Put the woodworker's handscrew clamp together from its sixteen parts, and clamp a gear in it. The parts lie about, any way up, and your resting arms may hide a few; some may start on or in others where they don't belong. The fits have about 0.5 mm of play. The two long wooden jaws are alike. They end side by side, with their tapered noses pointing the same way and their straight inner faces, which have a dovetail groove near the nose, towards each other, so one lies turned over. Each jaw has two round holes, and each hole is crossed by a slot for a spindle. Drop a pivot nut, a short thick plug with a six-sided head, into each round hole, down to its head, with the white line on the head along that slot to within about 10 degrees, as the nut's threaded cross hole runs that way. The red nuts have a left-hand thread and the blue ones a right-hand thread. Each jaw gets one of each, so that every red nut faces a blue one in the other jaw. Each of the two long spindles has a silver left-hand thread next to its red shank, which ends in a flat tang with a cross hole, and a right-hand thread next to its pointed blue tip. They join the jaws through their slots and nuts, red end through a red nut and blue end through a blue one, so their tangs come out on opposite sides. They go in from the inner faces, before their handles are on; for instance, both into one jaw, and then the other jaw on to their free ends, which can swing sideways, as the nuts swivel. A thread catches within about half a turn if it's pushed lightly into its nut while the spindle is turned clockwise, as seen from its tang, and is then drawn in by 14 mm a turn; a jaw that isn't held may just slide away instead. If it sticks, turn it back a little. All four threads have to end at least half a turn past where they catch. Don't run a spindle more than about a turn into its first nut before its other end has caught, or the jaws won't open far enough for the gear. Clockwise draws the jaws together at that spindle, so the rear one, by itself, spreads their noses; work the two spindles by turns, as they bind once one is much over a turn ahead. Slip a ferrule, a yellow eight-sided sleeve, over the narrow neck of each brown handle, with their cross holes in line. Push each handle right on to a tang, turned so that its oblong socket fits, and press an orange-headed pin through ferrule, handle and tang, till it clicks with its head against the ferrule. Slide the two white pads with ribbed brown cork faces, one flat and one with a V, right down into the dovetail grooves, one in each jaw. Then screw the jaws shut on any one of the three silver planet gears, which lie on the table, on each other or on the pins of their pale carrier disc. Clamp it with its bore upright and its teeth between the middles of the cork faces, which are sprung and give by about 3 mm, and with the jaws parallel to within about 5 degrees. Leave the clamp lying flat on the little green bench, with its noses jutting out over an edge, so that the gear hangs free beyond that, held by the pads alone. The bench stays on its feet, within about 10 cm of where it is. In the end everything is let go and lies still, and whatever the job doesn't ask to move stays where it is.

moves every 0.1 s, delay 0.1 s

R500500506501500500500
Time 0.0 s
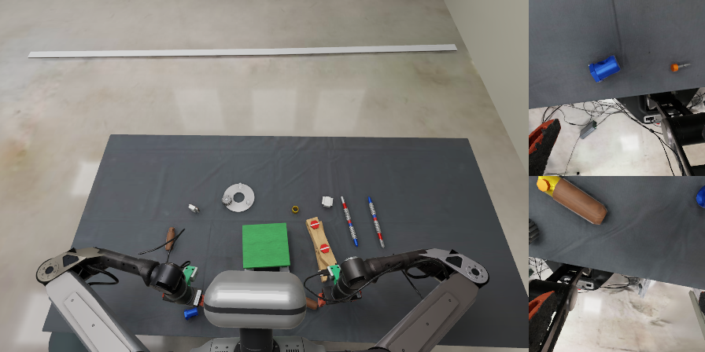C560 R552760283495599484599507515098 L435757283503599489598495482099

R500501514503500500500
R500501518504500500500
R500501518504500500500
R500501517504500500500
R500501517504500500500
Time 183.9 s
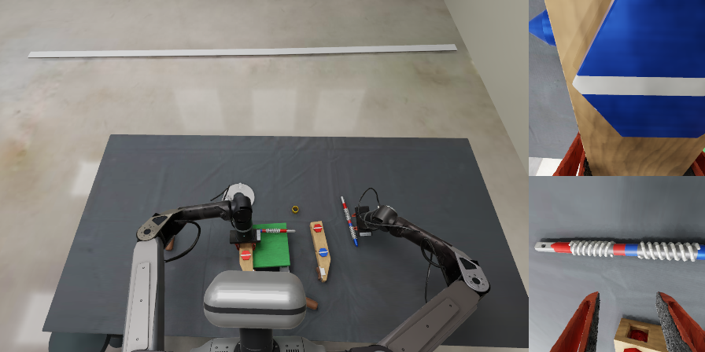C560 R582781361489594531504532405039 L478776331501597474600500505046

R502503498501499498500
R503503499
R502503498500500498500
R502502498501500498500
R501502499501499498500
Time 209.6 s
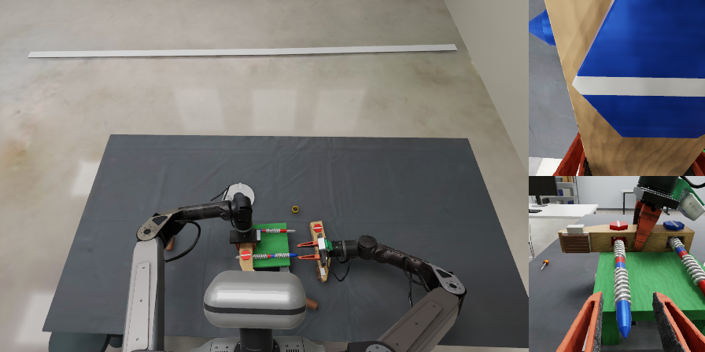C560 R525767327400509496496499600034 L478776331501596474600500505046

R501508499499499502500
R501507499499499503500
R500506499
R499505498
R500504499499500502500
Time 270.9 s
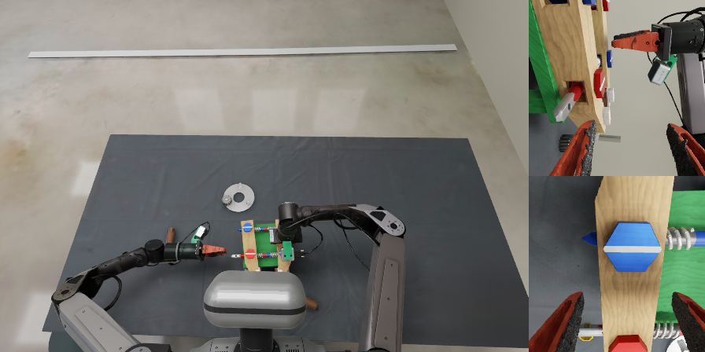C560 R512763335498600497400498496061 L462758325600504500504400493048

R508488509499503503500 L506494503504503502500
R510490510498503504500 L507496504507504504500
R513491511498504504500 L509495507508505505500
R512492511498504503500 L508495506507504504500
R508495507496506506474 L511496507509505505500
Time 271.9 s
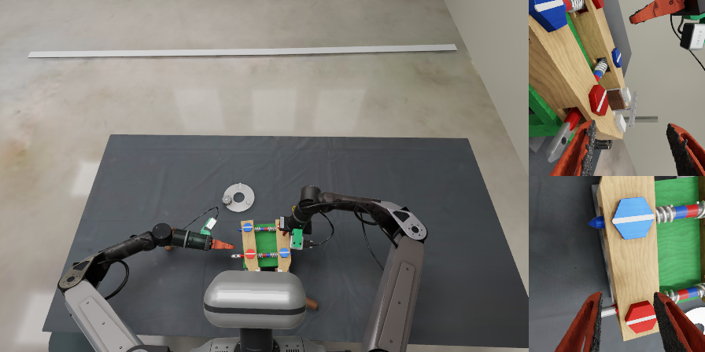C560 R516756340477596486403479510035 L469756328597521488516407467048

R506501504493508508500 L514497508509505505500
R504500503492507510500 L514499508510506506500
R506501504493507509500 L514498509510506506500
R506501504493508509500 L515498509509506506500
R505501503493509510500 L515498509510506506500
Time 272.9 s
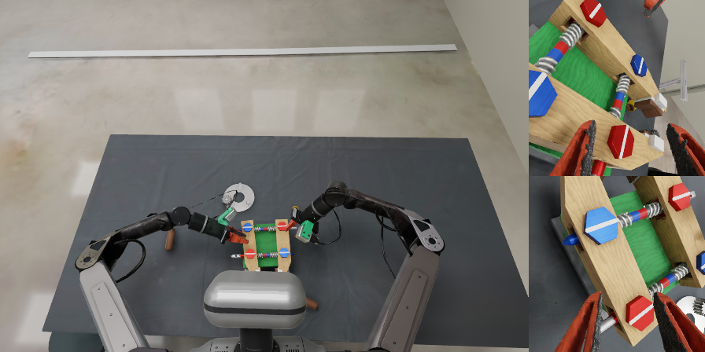C560 R518755342444579474419455538035 L480756335587546481524428435048

R505502504492508509500 L515498509510506506500
R505501504493508509500 L514497508510506505500
R505502504493508509500 L514497507510506505500
R505502504493508509500 L515498508510506506500
R505503504493508508500 L514497508509505506500
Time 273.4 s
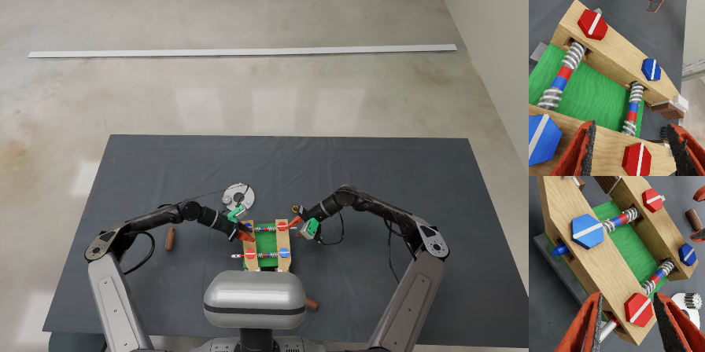C560 R519755343429565472432449552035 L486757338580558482523443421048

R506503503493508508500 L515497508509506506500
R505502503492508509500 L515498508510507506500
R506503503493507508500 L515497508509506505500
R506504504493508508500 L515497508509505506500
R505503504492508510500 L515498509510506507500
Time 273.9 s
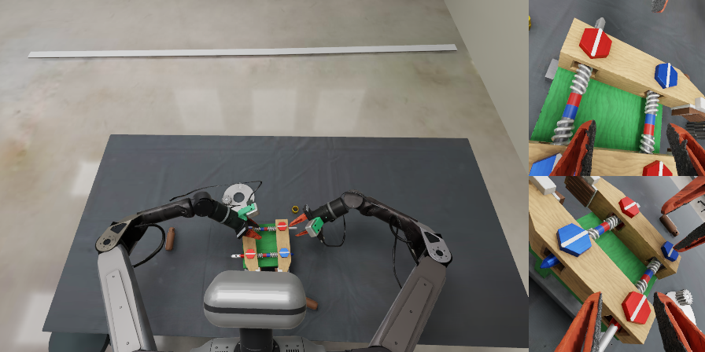C560 R520755344417550474447446565035 L491757342571568484520459411048

R505504503493508509500 L515497507509506505500
R505505503493508508500 L516497507509506505500
R505504503492508509500 L515498509510506506500
R505504504493507508500 L515496508510505506500
R505505503493507508500 L515497507509506506500
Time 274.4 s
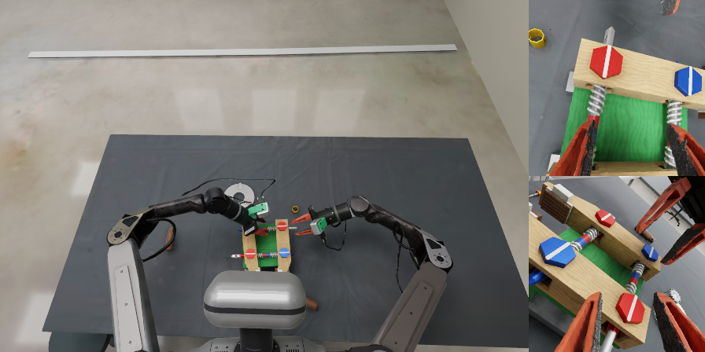C560 R521754345408532479464447576035 L497757346562578490514477404048

R505504503492508509500 L516497507510507506500
R505505503492508507500 L516497507510506505500
R507509504493507506500 L516497507509506505500
R508511505495505506500 L515497508510506506500
R508513504495504504500 L515496508510506506500
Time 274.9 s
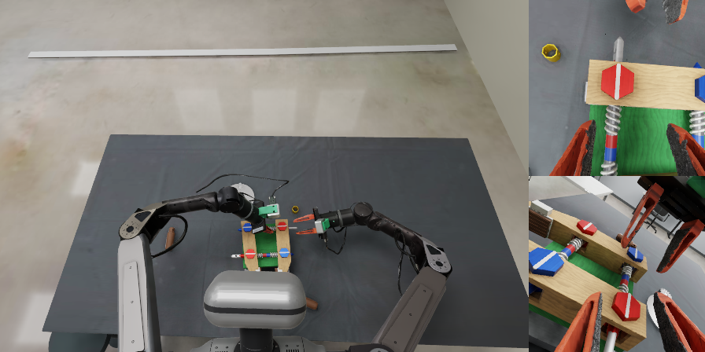C560 R523755347402517487480451585035 L502758349553585498506493400048

R505514503496503503500 L511496503505503503500
R504514503497503503500 L506497502
R503514503497503503500 L502498502
R502513502497502503500 L501498502
R501512501497501503500 L501498502
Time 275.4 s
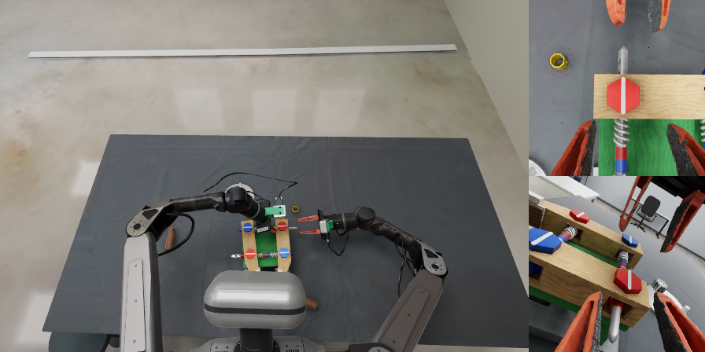C560 R526761349401511492488454588035 L505757350550587501502500400048

R501511501497501503500 L501498502
R500510502497501502500 L500498502
R500509502498501502500
R500508501499501502500
R499507500498501502500
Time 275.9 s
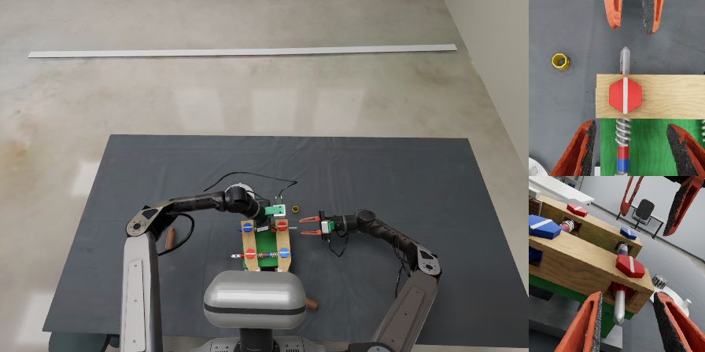C560 R528766350400506494492457590035 L505757350550587501503500400048

R500506501
R500506501499501501500
R500505501
R499505500499501502500
R500505501
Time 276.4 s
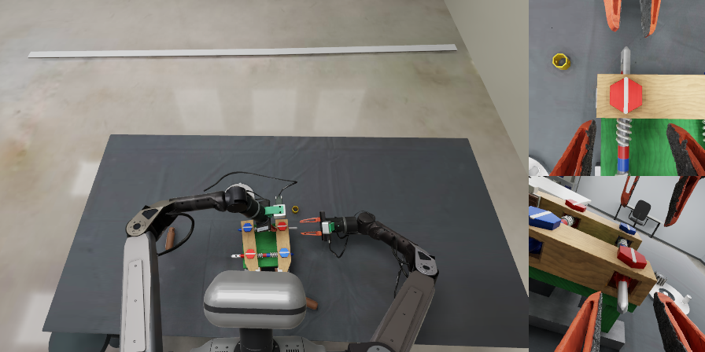C560 R529768350400504495494458591035 L505757351550587501503500400048

R499505500
R499504501499500501500
R499503501
R499504500499501501500
R499503500
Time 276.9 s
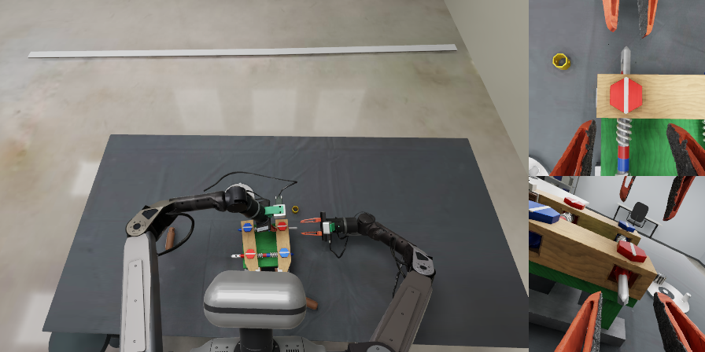C560 R529769351400503496495459591035 L505757351550587502503500400048

R499504500
R499503501499501501500
R499503500
R499503500
R499503501
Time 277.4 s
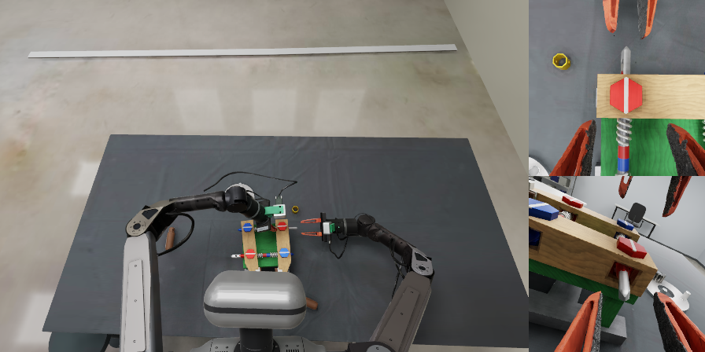C560 R529771351400502497497460591035 L505757351550587502503500400048

R499503501499500501500
R499503500
R499503500
R499502500
hold
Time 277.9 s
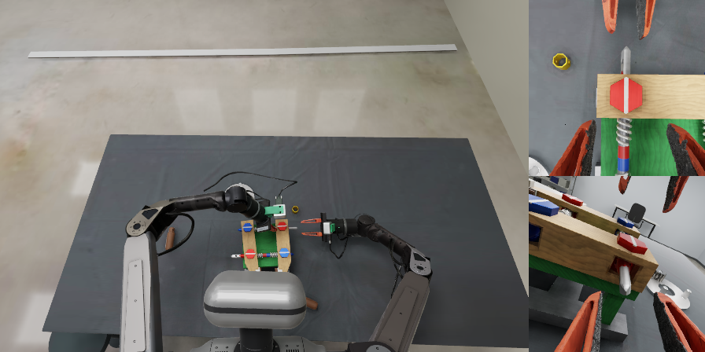C560 R530772352400501497497460592035 L505757351550587502503500400048

hold
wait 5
R495500499501500501491 L503505500
R491500498501500501491 L506509500
R489500497501500500495 L508511499
R490499498 L507511497
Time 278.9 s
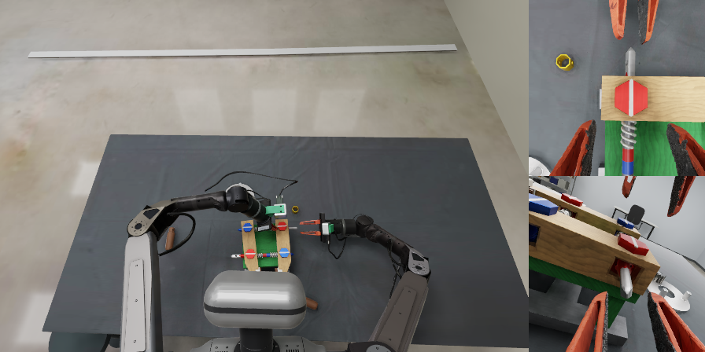C560 R528772351400500497498459591027 L506758352550587503503501400048

R491499498 L506510498
R492500499 L505510499
R492500499 L505510498
R493500499 L505509498
R493500499 L505508498
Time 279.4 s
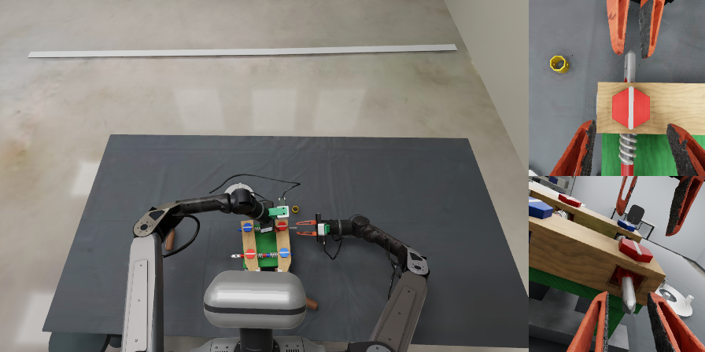C560 R524772351400500497498459591027 L508762351549587502503501400048

R494500499 L505508498
R493500499 L504507498
R494500499 L504506498
R494500499 L503505498
R494500499 L503505498
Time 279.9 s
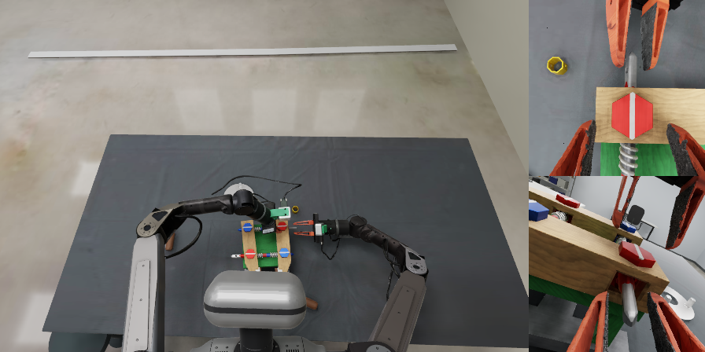C560 R522772351400500497498459591027 L510764352549587502503501400048

R494500499 L503505498
R495500499 L503505498
R496500499 L503504498
R496500500 L502504498
R496500500 L502504499
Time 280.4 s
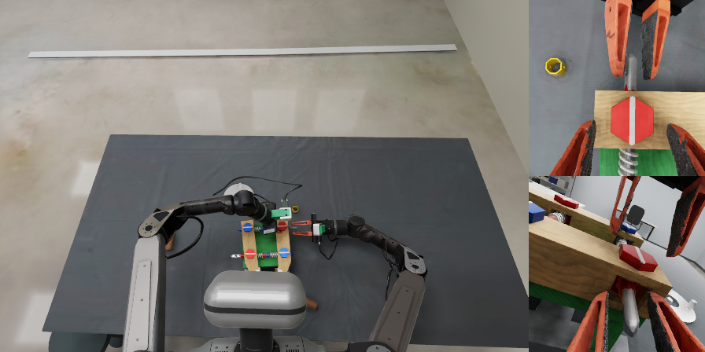C560 R520772351400500497498459591027 L510765351549587502503501400048

R497500500 L502505498
R498500500 L503505498
L503505498
L503504498
L503504498
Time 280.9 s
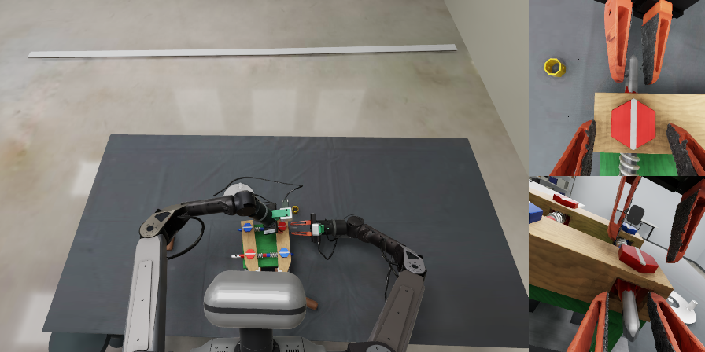C560 R520772351400500497498459591027 L511766352549587502503501400048

L503505498
L502505498
L502505498
R500500500501500500474 L502504498
R500500500501500500474 L502503498
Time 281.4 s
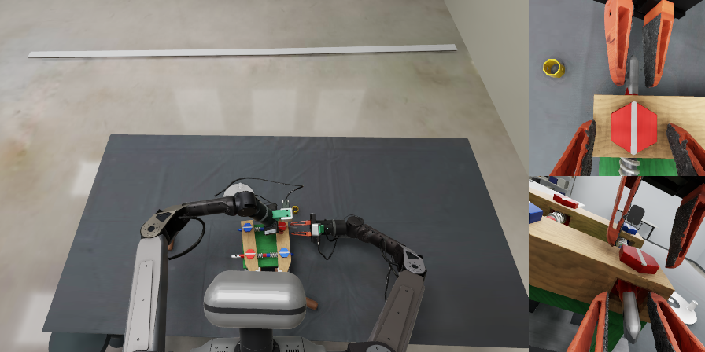C560 R520772351400500497498459591019 L511767352549587502503501400048

R500500500500500500488 L502503498
R500500499500500500492 L501503498
R500500499500500500492 L501502498
R500500499500500500492 L501501498
L501501499500501500460
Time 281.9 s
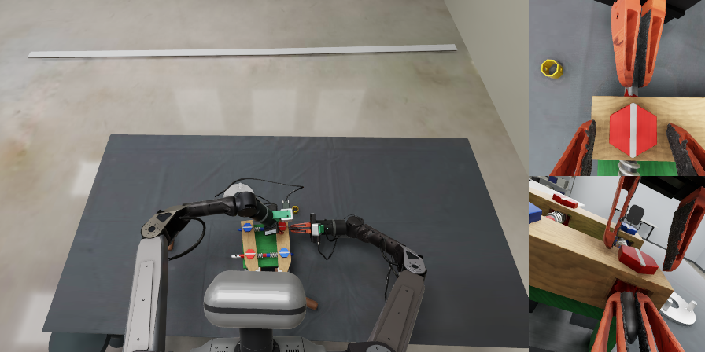C560 R519772351400500498498459591009 L511767351549587502503500400048

L501501499500501500460
L500501499500500500465
L500500500500500500468
L500500500500500500468
L500500500500500500468
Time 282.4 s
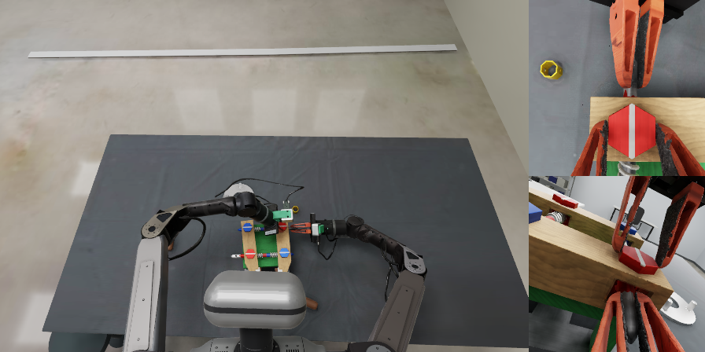C560 R519772351400500498498459591009 L512767351549587502502501400032

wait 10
R502500501
R503500501
R504501502
R505501502
R506500501
R506500501
R506500501
R506500501479500499492
R506500501457500498492
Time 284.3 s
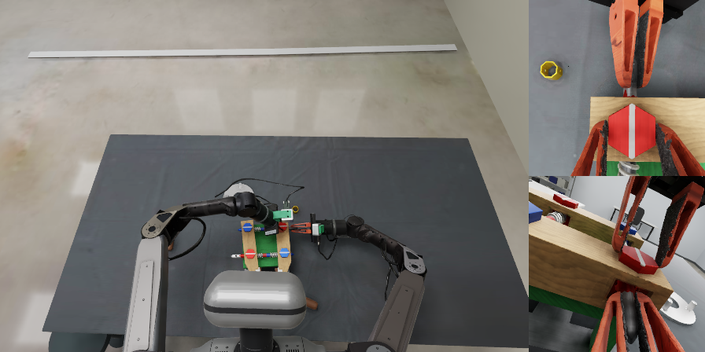C560 R520772351400500498498465594009 L512767351550587502502501400032

R506500501452500498492
R506500501452500498492
R505500500452500497492
R505500500452499497492
R505500500452499498492
